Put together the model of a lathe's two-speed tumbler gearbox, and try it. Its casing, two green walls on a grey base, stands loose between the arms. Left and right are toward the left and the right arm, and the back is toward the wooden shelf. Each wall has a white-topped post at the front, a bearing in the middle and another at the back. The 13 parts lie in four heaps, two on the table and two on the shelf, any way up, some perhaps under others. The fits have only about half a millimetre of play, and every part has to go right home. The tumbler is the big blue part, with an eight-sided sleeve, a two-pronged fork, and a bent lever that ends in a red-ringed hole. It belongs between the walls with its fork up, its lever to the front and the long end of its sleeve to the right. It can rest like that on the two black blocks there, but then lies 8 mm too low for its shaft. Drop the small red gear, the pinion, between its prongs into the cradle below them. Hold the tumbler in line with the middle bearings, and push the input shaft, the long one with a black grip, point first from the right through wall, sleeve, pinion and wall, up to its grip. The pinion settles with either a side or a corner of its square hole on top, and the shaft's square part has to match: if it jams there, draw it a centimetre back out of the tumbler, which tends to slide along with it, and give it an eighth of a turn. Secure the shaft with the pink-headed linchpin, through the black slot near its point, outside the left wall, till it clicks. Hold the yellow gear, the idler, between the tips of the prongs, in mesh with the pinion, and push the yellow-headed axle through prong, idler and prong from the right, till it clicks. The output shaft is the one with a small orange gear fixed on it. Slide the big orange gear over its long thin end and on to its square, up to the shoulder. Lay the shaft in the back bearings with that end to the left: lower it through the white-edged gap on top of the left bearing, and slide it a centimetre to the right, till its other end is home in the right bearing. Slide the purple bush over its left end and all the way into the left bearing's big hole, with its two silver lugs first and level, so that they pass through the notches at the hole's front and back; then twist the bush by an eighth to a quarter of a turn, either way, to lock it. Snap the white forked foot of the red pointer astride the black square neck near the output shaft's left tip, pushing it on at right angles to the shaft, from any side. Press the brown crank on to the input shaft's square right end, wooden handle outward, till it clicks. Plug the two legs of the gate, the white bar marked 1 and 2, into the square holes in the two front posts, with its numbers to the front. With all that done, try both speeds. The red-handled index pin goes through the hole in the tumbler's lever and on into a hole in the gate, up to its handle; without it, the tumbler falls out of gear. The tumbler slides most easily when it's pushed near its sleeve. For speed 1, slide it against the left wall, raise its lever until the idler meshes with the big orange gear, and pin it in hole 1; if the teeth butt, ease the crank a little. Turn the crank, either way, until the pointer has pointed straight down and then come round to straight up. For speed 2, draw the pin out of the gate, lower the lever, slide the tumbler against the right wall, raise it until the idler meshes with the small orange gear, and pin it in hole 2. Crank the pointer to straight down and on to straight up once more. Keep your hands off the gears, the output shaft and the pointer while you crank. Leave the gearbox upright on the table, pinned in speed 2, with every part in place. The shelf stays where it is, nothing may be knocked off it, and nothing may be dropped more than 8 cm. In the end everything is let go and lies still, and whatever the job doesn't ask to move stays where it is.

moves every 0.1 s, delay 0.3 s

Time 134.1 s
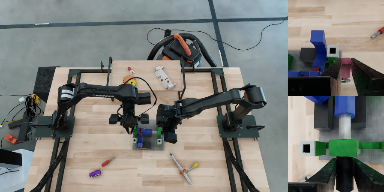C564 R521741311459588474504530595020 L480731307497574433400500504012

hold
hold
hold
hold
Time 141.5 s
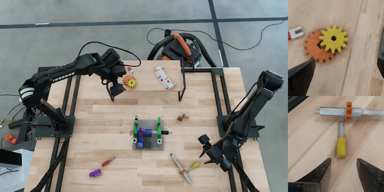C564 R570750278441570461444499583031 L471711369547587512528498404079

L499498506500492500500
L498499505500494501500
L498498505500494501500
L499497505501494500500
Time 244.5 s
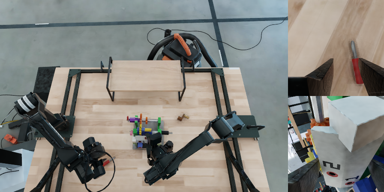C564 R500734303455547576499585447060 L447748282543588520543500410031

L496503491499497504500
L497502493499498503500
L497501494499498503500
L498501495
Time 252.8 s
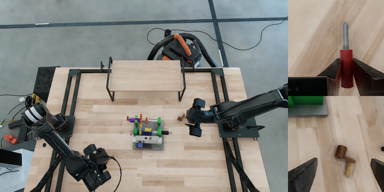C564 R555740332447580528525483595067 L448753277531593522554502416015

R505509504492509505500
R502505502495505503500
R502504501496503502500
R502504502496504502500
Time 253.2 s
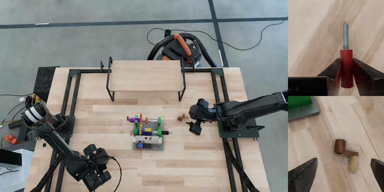C564 R557745334445579526541499591067 L448753277531593522554502416015

R502505502496504502500
R502505501496504502500
R502504501496504502500
R502504502497504502500
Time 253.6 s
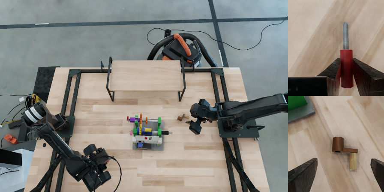C564 R558746335444579524545504589067 L448753277531593522554502416015

R501503502497503502500
R501502501
hold
hold
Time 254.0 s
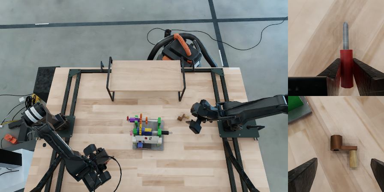C564 R559748335443579524549509587067 L448753277531593522554502416015

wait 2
R491512504500499500500
R483522509500498500500
R486518507
R490512504
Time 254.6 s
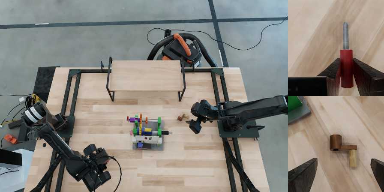C564 R559748336442578523550512586067 L448753277531593522554502416015

R490511503
R492510502
R495507501
R498504501501500500469
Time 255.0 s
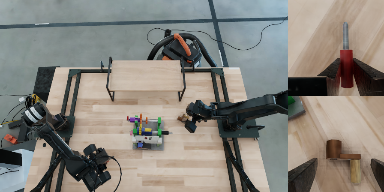C564 R554755338442579522548511587067 L448753277531593522554502416015

R499502500500500500469
R499501500500500500479
R500501499500500500489
R500500500500500500489
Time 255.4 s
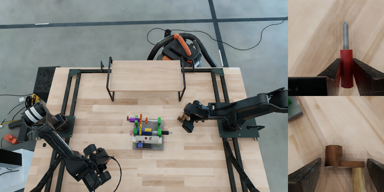C564 R552758339442578522548511587048 L448753277531593522554502416015

R501500500500500500489
R500492499
R500484500
R500478500
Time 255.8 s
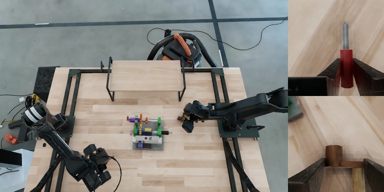C564 R552758339442578522548511587048 L448753277531593522554502416015

R499476501
R499484500
R499493500
hold
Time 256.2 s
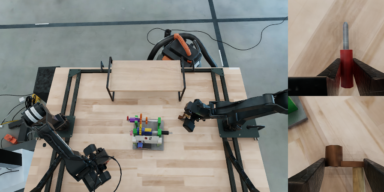C564 R552752339442579522548511587048 L448753277531593522554502416015

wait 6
R497496493505496499490 L508497501497493496490
R494494485511491497490 L517493500494487492490
R492491481514489496490 L523491501492484490490
R492491480514490496490 L524491500492484490490
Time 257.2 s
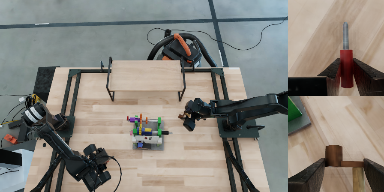C564 R552749338442578522548510587048 L448753277531592522555502416015

R491490478513490496490 L524491501492484491490
R491490477513490496490 L526490501492484490490
R491490477514489496490 L527490501492484490490
R491490478514489496490 L527490500492485490490
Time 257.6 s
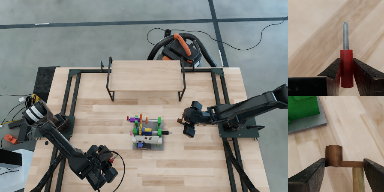C564 R548745330442576529533490594048 L458749277540590520572484432015

R491490478514489496490 L527489500491485490490
R491490479514490496490 L527490501491485490490
R492490480514490497490 L527490501491484490490
R492491482514490497490 L527490501491484490490
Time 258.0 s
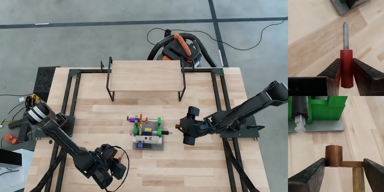C564 R544741322441573533520473594048 L467746277547586520580468449015

R495495490508494498490 L527490501491485490490
R499499497503498499490 L525490501491486490490
L515494501494491494490
L512495500495492495490
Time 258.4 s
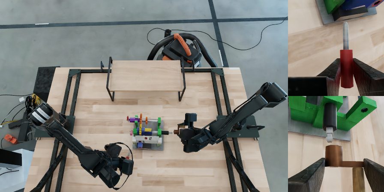C564 R541737315439570538505456590048 L478742277554582521583452472015

L513496500494492495490
L514495501494492494490
L509497500496494496490
L507498500497495497490
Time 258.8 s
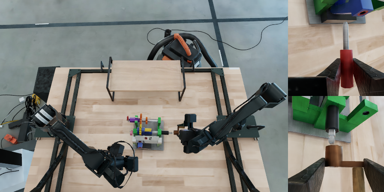C564 R540737314439569538504455589048 L486739277559578522581442490015

L507498500497495497490
L506498500497496497490
L506498501497496497490
L505499500498497498490
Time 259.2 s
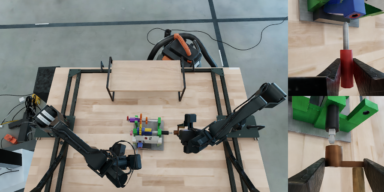C564 R541737314439569538504455589048 L489738277561576523578437498015

L504498500498497498490
L505498500497496497490
L504499500498497498490
L502499500
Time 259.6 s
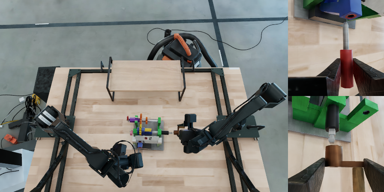C564 R541737314439569538504455589048 L492737277563574523575434505015

hold
hold
hold
R500501499501501498490
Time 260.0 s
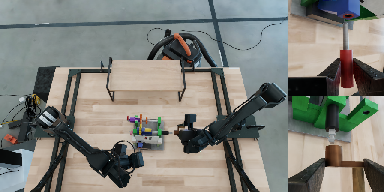C564 R541737314439569538504455589048 L493737277564573524574433509015

R500503497501502497490
R497501497
R495499499
R495499500
R495500500
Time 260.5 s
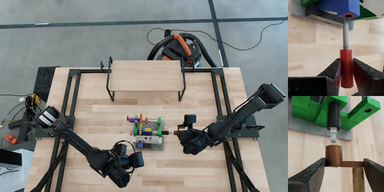C564 R541738314441571540504454589048 L493737277564573524574433509015

R495500500
R494499500
R494499500
R495500500
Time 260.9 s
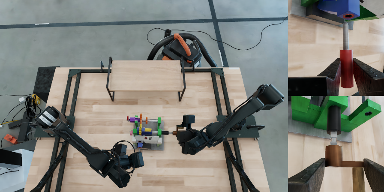C564 R539738314442571540505454588048 L493737277564573524574433509015

R495500500
R495500500
R495500500
R495499500
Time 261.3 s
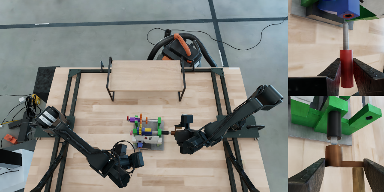C564 R537738314442571540505454589048 L493737277564573524574433509015

R495499500
R495500500
R494500500
R495499500
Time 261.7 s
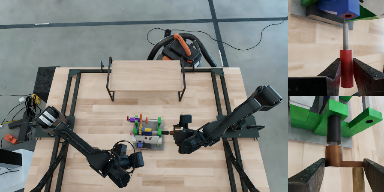C564 R535738314442571540505454589048 L493737277564573524574433509015

R500500500
R500500500
hold
hold
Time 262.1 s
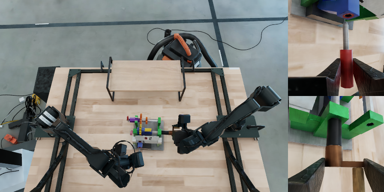C564 R534738314442571540504453588048 L493737277564573524574433509015

hold
R499500500500500500514
R500500500500500500513
R499500500500500500510
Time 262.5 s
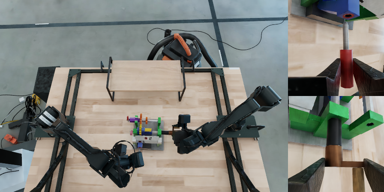C564 R534738314442571540504453588048 L493737277564573524574433509015

hold
hold
hold
hold
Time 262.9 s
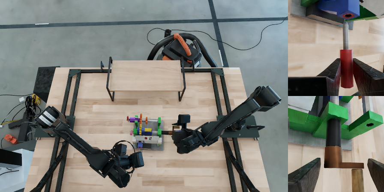C564 R534738314442571540505454588059 L493737277564573524574433509015

hold
R507493496
R513485492
R515483493495499502500
R516485498490499504500
R513492503485499506500
R510496507483499507500
R505499505490499504500
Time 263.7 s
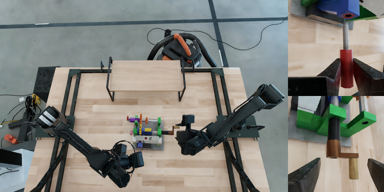C564 R538733312440571537504457590059 L493737277564573524574433509015

R504499505492499504487
R505499504490498504487
R505499506489499504491
R503500503494499503500
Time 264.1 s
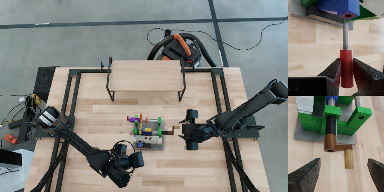C564 R542731314435572524506474596057 L493737277564573524574433509015

R503500503495500503500
R503499502494499503500
R503499504493499502500
R503499503493499503500
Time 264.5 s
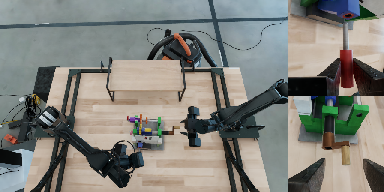C564 R543731316431571514507487599047 L493737277564573524574433509015

R503500503493499503500
R502500502496499502500
hold
hold
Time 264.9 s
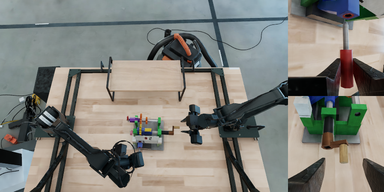C564 R545731317429570507506496600047 L493737277564573524574433509015

hold
hold
R495506501
R491510501
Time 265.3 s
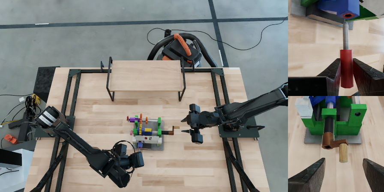C564 R545731317428569505505498600047 L493737277564573524574433509015

R490511501
R492509500
R493507500
R495506500
R496504500
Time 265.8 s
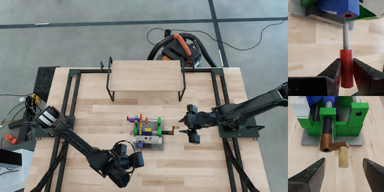C564 R542734318427569505505498600047 L493737277564573524574433509015

R496504500
R496504500
R496504500
R498503500
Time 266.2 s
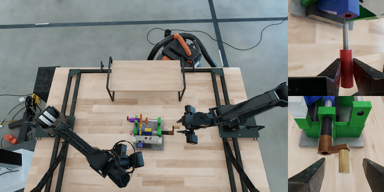C564 R540736318427569505505498600047 L493737277564573524574433509015

R499502500500500500460
R499502500500500500460
R499501500500500500471
R500501500500500499491
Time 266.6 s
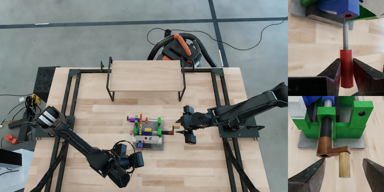C564 R539737318427569505505498600041 L493737277564573524574433509015

R499500499500500500494
R499500499500500500494
R500500500500500500494
hold
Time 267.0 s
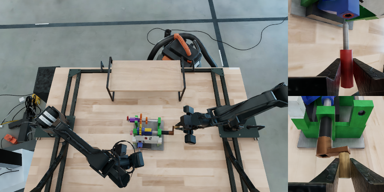C564 R538737318428569505506498600013 L493737277564573524574433509015

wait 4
L501498500500500499490
L501496501501500498490
L501498502
L500499503
L500501504
L500501505
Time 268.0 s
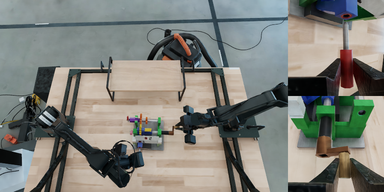C564 R538738318428569505506498600013 L493736278565572524573432509015

L500500504
L500501504
L500501505
L500501505
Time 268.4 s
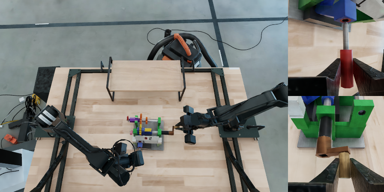C564 R538738318428569505506498600013 L493736279565572525573432508015

L500501505
L500501504
L500501505
L500502505
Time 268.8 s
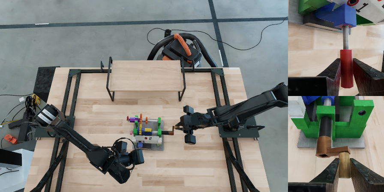C564 R538737318428569505506498600013 L493737281565572525573432508015

L500501504
L499500504
L498500505499500500490
L498500504
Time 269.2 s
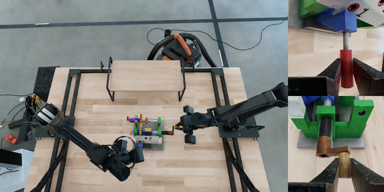C564 R538737318428569505506498600013 L493737283565572525573432508015

L498498503497501500490
L500496501496501500490
L499495501495500501490
L500495501495500501490
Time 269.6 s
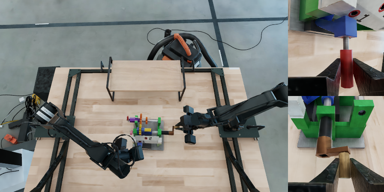C564 R538737318428569505506498600013 L493737284565572523572432510015

L500495501495500500490
L499496501496500500490
L500495501495500500490
L500495501495500500490
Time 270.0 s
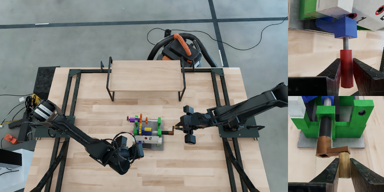C564 R538737318428569505506498600013 L493735285564574518573433513015

L499496501495500500490
L500496502496500500490
L500495501495500500490
L499496501495500500490
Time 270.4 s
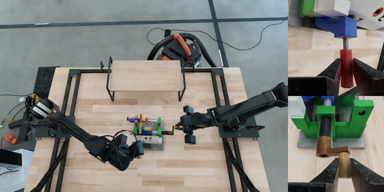C564 R538737318428569505506498600013 L493733285564575514573434517015

L500498501
hold
hold
hold
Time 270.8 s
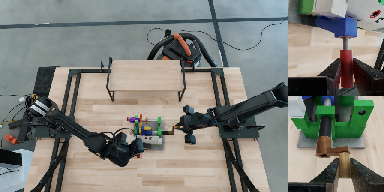C564 R538737318428569505506498600013 L493732285565576509573435521015

L499501502
L499501504
L500501505
L500502504
L501501504
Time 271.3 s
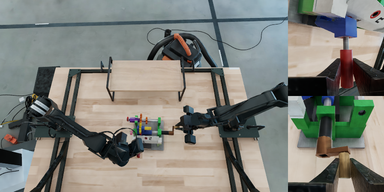C564 R538737318428569505506498600013 L493731285565576509573435522015

L501501505
L500502506
L499501503
L500501503
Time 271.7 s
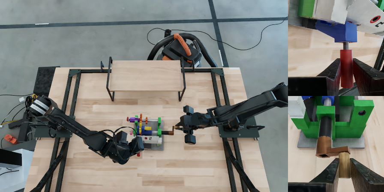C564 R538737318428569505505498600013 L493732287565576509573435522015

L500502504499501500490
L500502505
L500501504
L500501502
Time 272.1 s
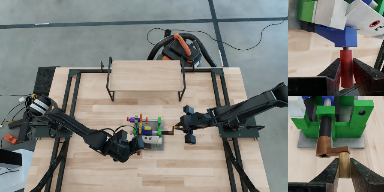C564 R538737318428569505505498600013 L493732288565576508573435522015

hold
hold
hold
hold
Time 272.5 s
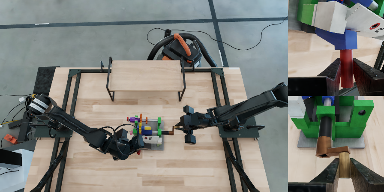C564 R538737318428569505505498600013 L493732289565576506573435522015

hold
R500495497 L499500500
R500490493 L499500498
R499488486
R499489481
R499495478
R499501476
R499510479
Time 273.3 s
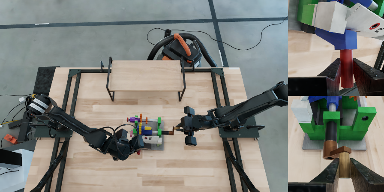C564 R538734315428569506506497600013 L493732289565576507573435522015

R498514483
R499519490
R499522495
R499523503
